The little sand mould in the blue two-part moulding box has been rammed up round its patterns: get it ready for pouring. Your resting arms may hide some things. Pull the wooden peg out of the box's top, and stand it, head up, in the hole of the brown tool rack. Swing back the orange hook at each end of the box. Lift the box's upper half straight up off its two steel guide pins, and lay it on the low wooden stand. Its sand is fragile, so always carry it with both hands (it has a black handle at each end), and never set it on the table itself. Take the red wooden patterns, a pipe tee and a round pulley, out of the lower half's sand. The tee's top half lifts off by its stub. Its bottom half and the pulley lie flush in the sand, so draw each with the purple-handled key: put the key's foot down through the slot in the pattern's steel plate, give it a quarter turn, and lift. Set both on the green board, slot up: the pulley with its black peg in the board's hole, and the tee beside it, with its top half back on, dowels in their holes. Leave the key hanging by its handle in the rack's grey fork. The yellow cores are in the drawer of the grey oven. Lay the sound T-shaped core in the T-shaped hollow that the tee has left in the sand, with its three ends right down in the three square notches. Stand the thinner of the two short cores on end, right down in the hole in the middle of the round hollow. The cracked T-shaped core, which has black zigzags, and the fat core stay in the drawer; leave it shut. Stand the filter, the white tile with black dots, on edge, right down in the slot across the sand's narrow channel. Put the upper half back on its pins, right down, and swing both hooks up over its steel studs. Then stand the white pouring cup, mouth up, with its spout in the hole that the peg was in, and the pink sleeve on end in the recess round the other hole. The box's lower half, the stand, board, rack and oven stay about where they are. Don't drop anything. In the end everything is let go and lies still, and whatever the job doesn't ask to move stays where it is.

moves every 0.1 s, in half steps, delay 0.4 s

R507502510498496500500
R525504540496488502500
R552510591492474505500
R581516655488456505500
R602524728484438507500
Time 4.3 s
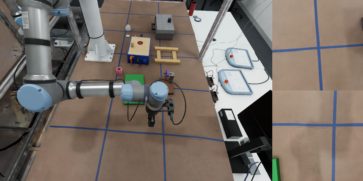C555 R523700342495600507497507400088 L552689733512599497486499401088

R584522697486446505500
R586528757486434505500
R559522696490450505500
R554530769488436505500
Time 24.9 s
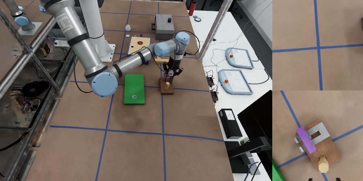C555 R564701425499600499587500451042 L552689733512599497486499401088

R314564715496466500500
R358544656496476500500
R318542683500470500500
R281534697502468500500
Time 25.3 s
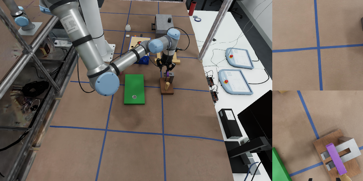C555 R549709447498600495592500461042 L552689733512599497486499401088

R316524661502474500500
R293514664506472500500
R292504650508474499500
R299496638508476499500
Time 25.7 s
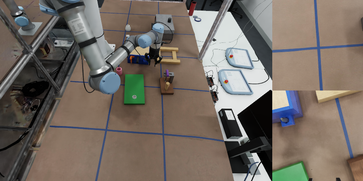C555 R530714469499600494596499472042 L552689733512599497486499401088

R333494608508480501500
R383494572506486502500
R429496541504492500500
R461498519
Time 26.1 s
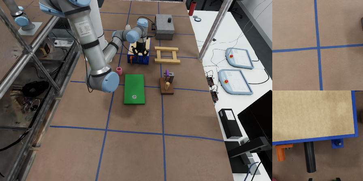C555 R505716489500600497599500484042 L552689733512599497486499401088

R480500507
R490500503
R496500500
hold
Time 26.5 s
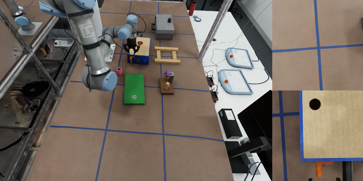C555 R491715498500600500599500489042 L552689733512599497486499401088

hold
hold
hold
L503502488502504500500
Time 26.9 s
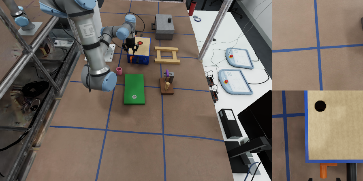C555 R490715498500600500599500490042 L552689733512599497486499401088

L513512451506516504500
L525524394510532505500
L536542321517554509500
L535560245521574511500
L525552280517564509500
L507566227519578511500
L498550292513558509500
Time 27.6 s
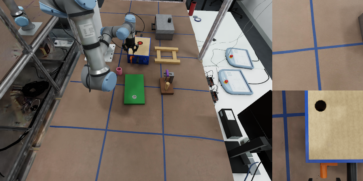C555 R490715498500600500599500490042 L554690726510599499478501403088

L474564229513576509500
L474548291509558507500
L441562221509576509500
L447548285507560508500
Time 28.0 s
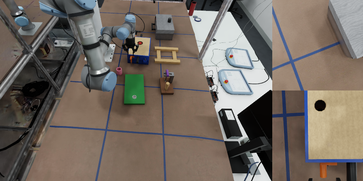C555 R490715498500600500599500490042 L557698696506600504450507414088

L407558220507578508500
L421544283504560506500
L377550226503576508500
L400536290500558506500
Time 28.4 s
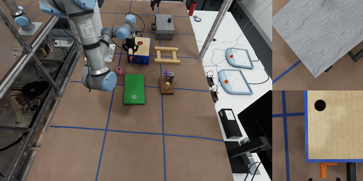C555 R490715498500600500599500490042 L553704667504600507428508431088

L354538245499572508500
L383526308496554506500
L342524274494566506500
L376516332494550504500
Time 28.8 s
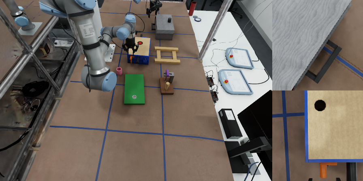C555 R490715498500600500599500490042 L542711637503600508411507455088

L345510310492558505500
L331504309490558507500
L361500349492546505500
L366496363492544505500
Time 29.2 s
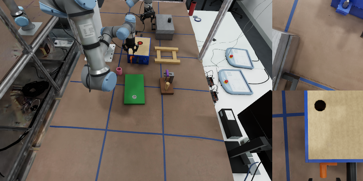C555 R490715498500600500599500490042 L526714612502600506402503479088

L395494399494532504500
L427496431494522502500
L453496457496514502500
L474498478498508500500
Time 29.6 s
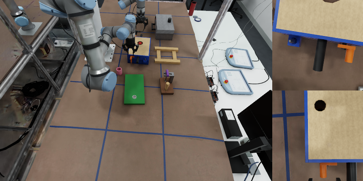C555 R490715498500600500599500490042 L509715591501600502400501500088

L487498489
L494498494
L498498496
hold
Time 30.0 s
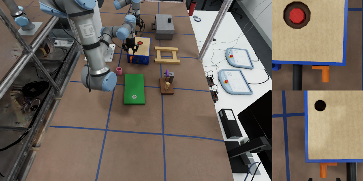C555 R490715498500600500599500490042 L500714584500600500400500509088

hold
hold
hold
hold
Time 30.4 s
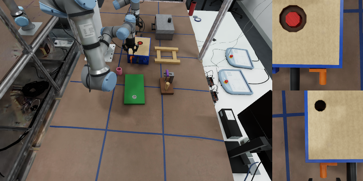C555 R490715498500600500599500490042 L499714583500600500401500510088

R500512500500500500485 L500506500500500500460
R500524498500500502485 L500512500500500500460
R500534498500500502485 L500516498500500500460
R498544496 L500520498
R498548496 L500522498500500500460
R498548496 L500522500500500500461
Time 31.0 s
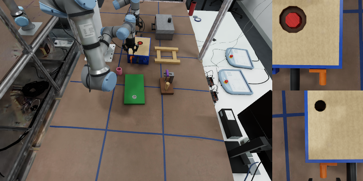C555 R490715498500600500599500490042 L499714583500600500401500510088

R498550496 L500522500500500500475
R500550496 L500522500500500500480
R500552496 L500522500500500502482
R500548496 L500520500500500502492
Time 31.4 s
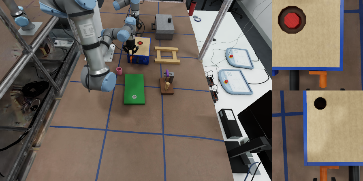C555 R490720498500600500599500490027 L499716582500600500401500511048

R500536496 L500522498
R500524496 L498526498
R500516496 L498532498
R500510496 L498540498
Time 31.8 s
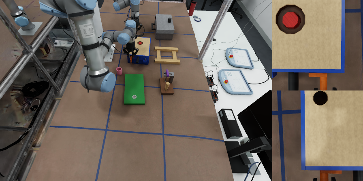C555 R490726498499600500599501490027 L499719582500600500401500511027

R500506498 L500546500
L500550502
L500544502
R488500501 L488534505
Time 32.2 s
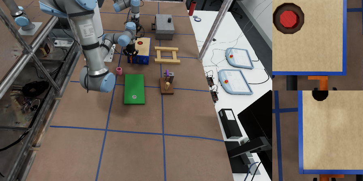C555 R490728498499600500599501490027 L499721581500600500401500511027

R476500502 L476524506
R464500504 L464516506
R460498505 L460510507
R456502505 L456510505
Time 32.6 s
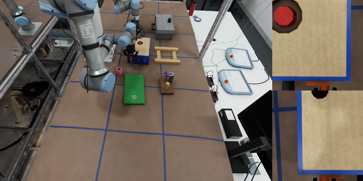C555 R490729498499600500599501490027 L499727581500600500401500511027

R454508505 L454512505
R456510505 L456514505
R456516507 L456520507
R458518507 L458524507
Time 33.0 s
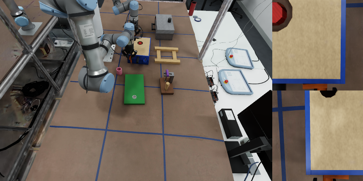C555 R486730498499600500599501490027 L495728582500600500401500511028

R460520507 L460524507
R472502506 L472508504
R484486503 L482490503
R494468502 L492474503
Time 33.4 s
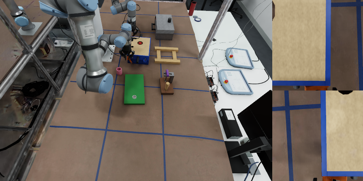C555 R481732498499600499599501490027 L490730582500600500401500511028

R500458502 L498462502
R502452502 L502456502
R506448502 L506452502
R506454502 L506458500
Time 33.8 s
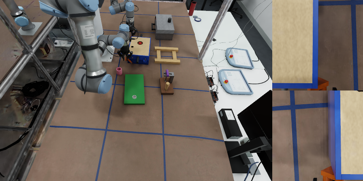C555 R478732499499600500599501490027 L487731583500600500401500511028

R516462499500500498513 L516468501500500500513
R526470498500500498513 L526476500500500500513
R536476496500500500513 L536482502500500500513
R542480495500500500513 L544484501500500500513
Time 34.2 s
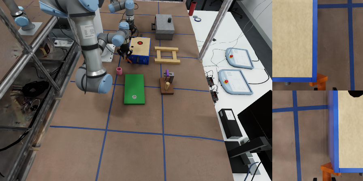C555 R478727498499600499599501489027 L487726583500600500401500511028

R546482493 L546488501500500500508
R546486493 L546490501
R546488493 L546492501
R548490493 L548494501
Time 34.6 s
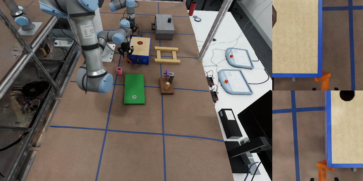C555 R481724498500600499599500489040 L490722583500600500401500511041

R548492493 L548496501
R550492493 L550498501
R548492493 L550498501
R548494493 L548498501
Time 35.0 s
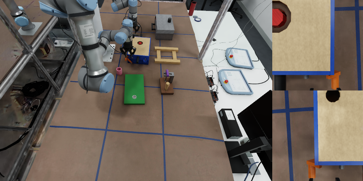C555 R486723497500600499599500489040 L495721582500600500401500511041

R544494493 L544498501
R534494496 L534500502
R532494496 L532500502
R528494496 L530500502
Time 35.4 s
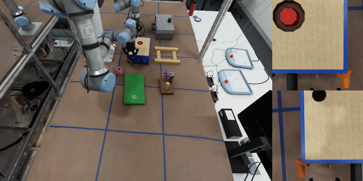C555 R492722496499600499599500489040 L501721582500600500401500511041

R528494496 L528500500
R528494498 L528500500
R526494498 L526500500
R524494498 L524500500
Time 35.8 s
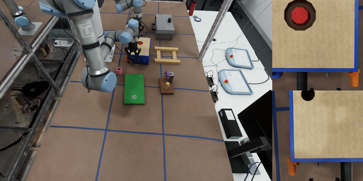C555 R496722495499600499599500489040 L505721583500600500401500511041

R522494499 L524500500
R520494499 L522500501
R520496499 L520500501
R518496499 L518500501
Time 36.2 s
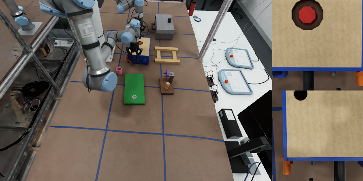C555 R499722494499600499599500489040 L508721582500600500401500511041

R516496501 L516500501
R514496501 L514500501
R514494501 L512500501
R512494501 L512500501
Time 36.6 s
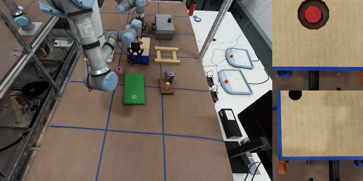C555 R501722494499600499599500489040 L511720582500600500401500511041

R512494501 L510500501
R510496501 L510500501
R510496501 L510500501
R510496501 L510500501
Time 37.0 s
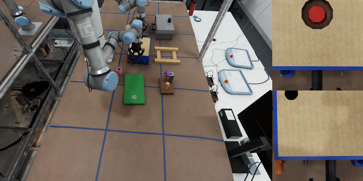C555 R502722493499600499599500489040 L512720582500600500401500511041

R510496501 L510500501
R510494501 L510500501
R510494501 L510500501
R510494501 L512500501
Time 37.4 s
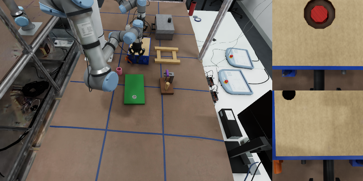C555 R503722493499600499599500489040 L513720582500600500401500511041

R510496499 L512500501
R508496501 L508500501
R506496502 L506500500
R506496502 L504500500
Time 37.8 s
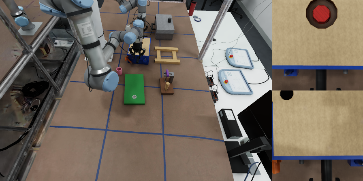C555 R504721493499600499599500489040 L514720582500600500401500511041

R504496502
R504496502
R502496502
R502496502
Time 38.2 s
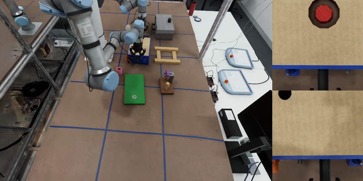C555 R505721493499600499599500489040 L515720582500600500401500511041

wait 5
R498508500 L500508500
R498514500 L500514500
R498520500 L500520502
R498524498 L498524502
R498526498 L498524502
R500524498 L498524502
R500524498 L498522502
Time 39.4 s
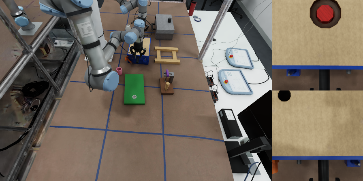C555 R506721493500600499599500490040 L515721582500600499401500511041

R500522498 L498520502
R498520498 L498518502
R498520498 L498516502
R498518496 L498516502
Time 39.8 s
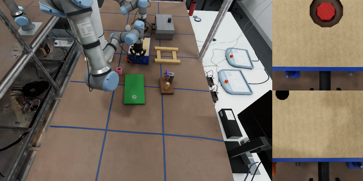C555 R506724493500600499599500490040 L516723582500600499401500511041

R498516496 L498514502
R498516496 L498514502
R498514498 L498512502
R498514498 L498512502
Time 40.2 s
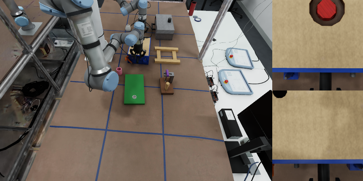C555 R506726493500600499599500490040 L516725582500600499401500511041

R498512498 L498510502
R498512498 L498510500
R498512498 L498510500
R498512498 L498510500
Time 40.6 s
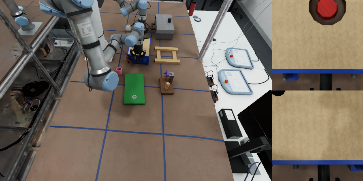C555 R506727493500600499599500490040 L516726582500600499401500511041

R498512496 L498510500
R500512496 L498508500
R500512496 L498510502
R500512498 L498510502
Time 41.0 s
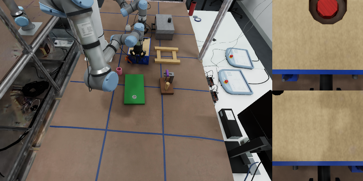C555 R506728493500600499599500490040 L516727582500600500401500511041

R498512498 L498510502
R498510498 L496508502
R498508498 L496506502
R498506498500500500460 L496504502502500500460
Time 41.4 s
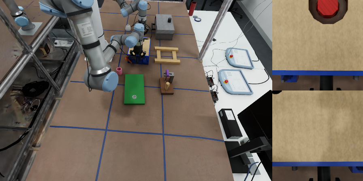C555 R506728493500600499599500490040 L516728582500600499401500511041

R498506496500500500460 L498504502502500500460
R498504498500500500460 L498502500500500500460
R498504498
R500502498500500500473 L500500500500500500467
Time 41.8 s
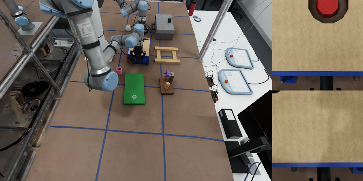C555 R506729493500600499599500490040 L515729582500600500401500511041

R500502498500500500478 L500500500500500500478
R500500498500500500478 L500500500500500500478
R500500498500500500478 L500500500500500500478
hold
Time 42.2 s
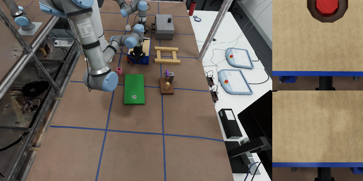C555 R506730493500600500599500490022 L515729583500600500401500511022

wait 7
R500492498 L500492500
R500484498 L500484500
R500472498 L500472500
R500460498 L500462500
R502454498 L502454500
R502448500 L504450500
R504450500 L504450500
R504450500 L506450500
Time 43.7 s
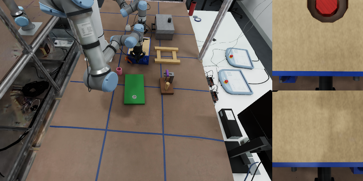C555 R505728493500600500599500490022 L515728583500600500401500511022

R506450500 L506450502
R508448499 L508448501
R508446499 L510446501
R508454499 L508454499
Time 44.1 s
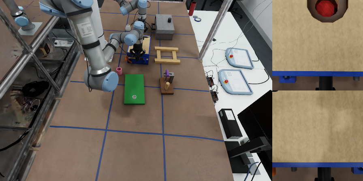C555 R505723493500600500599500490022 L515722583500600500401500511022

R520466499 L518466499
R530478498 L528478498
R540486497 L538488497
R546492495 L544494497
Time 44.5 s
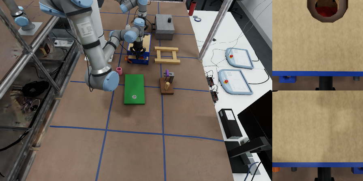C555 R506717493500600500599500490022 L515717583500600500401499511022

R550496495 L548496497
R552496494 L550498497
R554498494 L550498497
R548498495 L546498497500498500490
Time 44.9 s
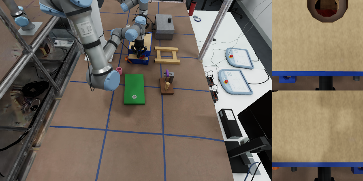C555 R509715493499600500599500490022 L518714582500600500401500511022

R550498495500498500490 L546498497
R550498495 L546498497
R550498497 L548498497
R552496496 L550498497
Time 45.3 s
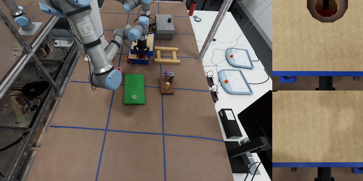C555 R514715492499600500599501490022 L524715582500600500401500511022

R552496496 L552498496
R552496496 L552498496
R554496496 L552498496
R548496497 L548498497
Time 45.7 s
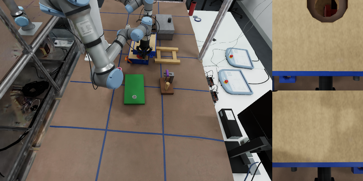C555 R520715492499600500600501490022 L529715581499600500401499510022

R548496497 L548498497
R550496497 L548498497500498498490
R552498496 L548498497
R552498496502498498490 L550498497
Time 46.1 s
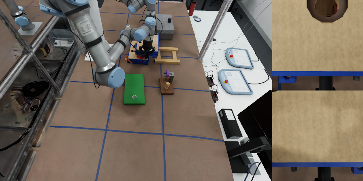C555 R526716491499600499600501491022 L534715581499600500401499510022

R552498496 L550498497
R554496496 L552498496
R554496496 L552498496
R550496497 L548498497
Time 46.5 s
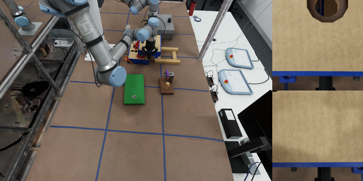C555 R531716491499600500600501491022 L540715580500600500400500510022

R548496497 L548498497
R550496497 L548498497
R550496497 L548498497500498500490
R552496496 L550496497
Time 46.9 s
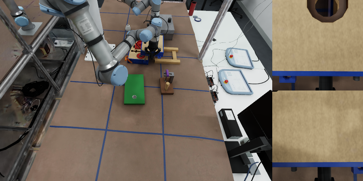C555 R537716490500600500600500491022 L545716580500600500400500509022

R554494496500498500490 L550496497
R554494496 L552496496
R554494496 L552496496
R550496497 L548496497
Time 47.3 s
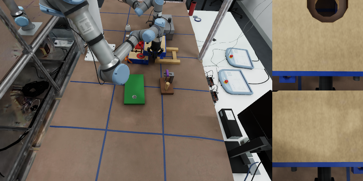C555 R543717490500600500600500491022 L550716579500600500400500509022

R550496497 L548498497
R550496497 L548498497
R552496496 L550498497
R552496496 L550496497
